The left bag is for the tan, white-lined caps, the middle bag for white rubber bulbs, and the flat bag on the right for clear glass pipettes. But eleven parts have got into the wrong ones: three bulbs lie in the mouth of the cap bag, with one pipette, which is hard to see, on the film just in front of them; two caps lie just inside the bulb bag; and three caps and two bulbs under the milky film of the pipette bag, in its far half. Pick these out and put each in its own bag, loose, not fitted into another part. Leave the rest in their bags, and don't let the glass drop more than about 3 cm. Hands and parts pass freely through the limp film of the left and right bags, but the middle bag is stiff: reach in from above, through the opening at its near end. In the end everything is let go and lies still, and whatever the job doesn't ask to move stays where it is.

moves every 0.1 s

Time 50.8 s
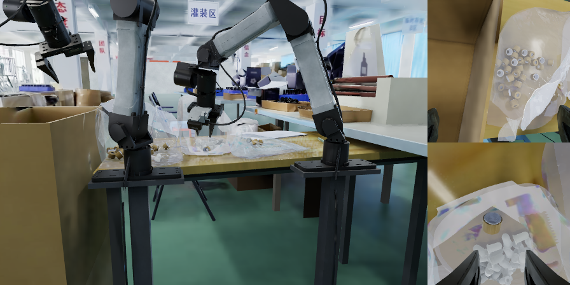C511 R493538487493595529403487518038 L402492460509581558590469529097

R511501502501498496500
R511501502501498496500
R512501502501499495500
R512501502500499495500
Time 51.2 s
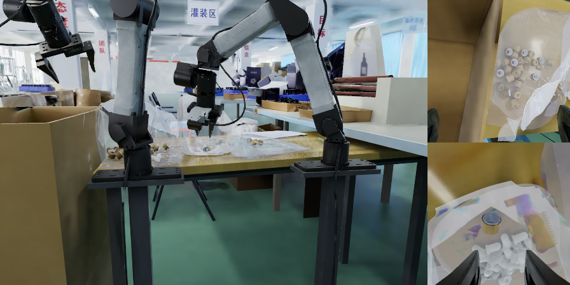C511 R493538487493595529402487518038 L402492460509581558590469529097

R512501502500499495500
R512501502500499495500
R512501502500499495500
R512500502500499495500
R511500502501499496500
R509500501501499496500
R508500501501499497500
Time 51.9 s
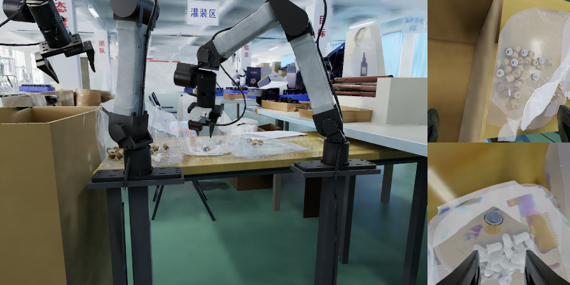C511 R494538487494595529402488517038 L402492460509581558590469529097

R508500501
R508500501
R508500501
R508500501
R506499500
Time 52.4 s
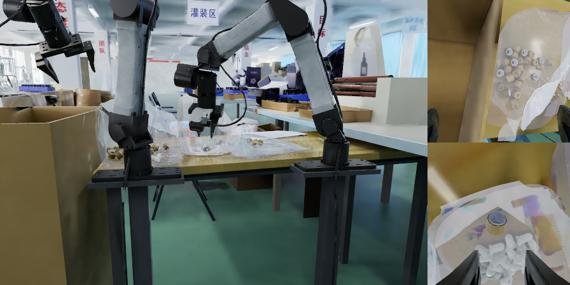C511 R495539487495595530402490516038 L402492460509581558590469529097

R504498500
R502497500
R501497500
R501497500
R501497500
R501497500
R500497500
R500497501
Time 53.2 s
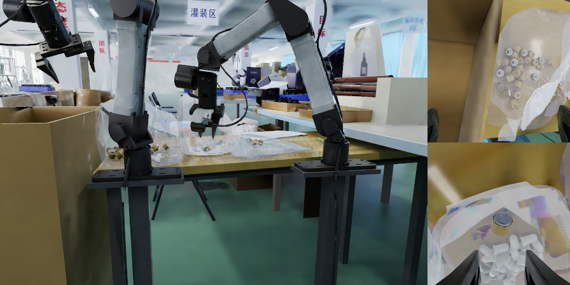C511 R496539487497595530402492516038 L402492460509581558590469529097

R499497501
R499497501
R500505505500500501493
R501513509500501501493
R500517510500501501495
R496518510
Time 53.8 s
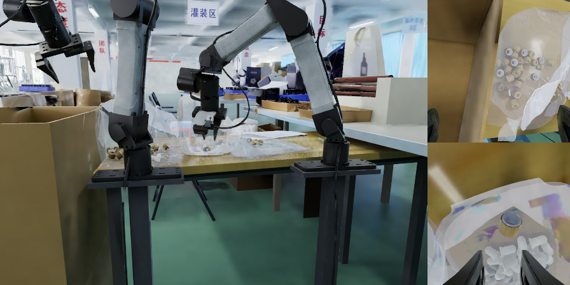C511 R498542489498596529402492517031 L402492460509581558590469529097

R493514506
R494512504
R495509502
R496508502
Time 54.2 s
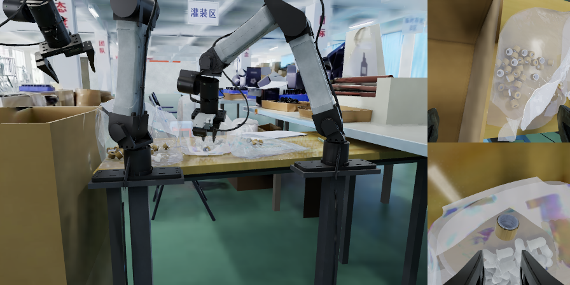C511 R497543490497595530402491517031 L402492460509581558590469529097

R496508501
R497508501
R497508501
R497508501
R497508501
R497508501
R497508501
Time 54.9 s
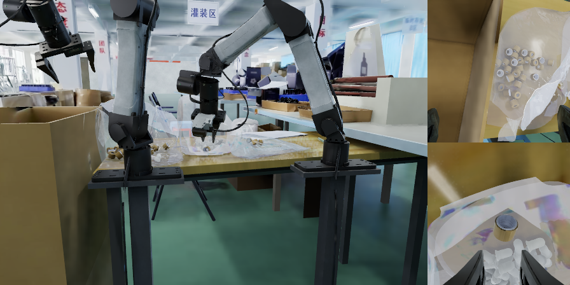C511 R497544490497595530402491517031 L402492460509581558590469529097

R498507501
R498504500
hold
hold
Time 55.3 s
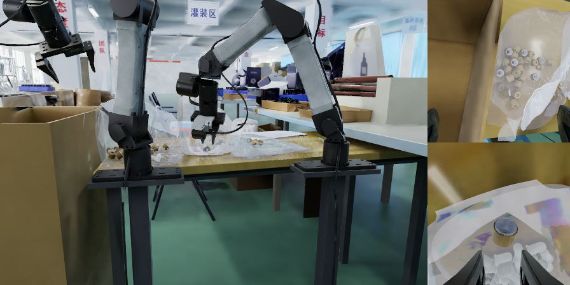C511 R496545490497595530402492517031 L402492460509581558590469529097

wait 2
R497501501
R495502503500500501500
R497502502
R497501501500499501500
R498499501
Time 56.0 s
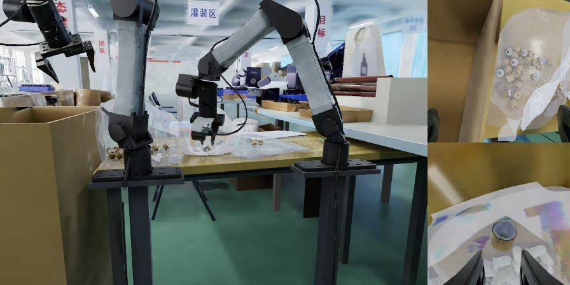C511 R496546491497595530402492517031 L402492460509581558590469529097

hold
hold
hold
R500503501
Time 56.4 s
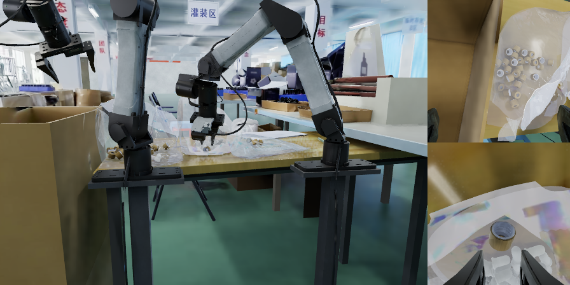C511 R496546491496595530402491516031 L402492460509581558590469529097

R500506502
R500509503
R499512504
R499513504
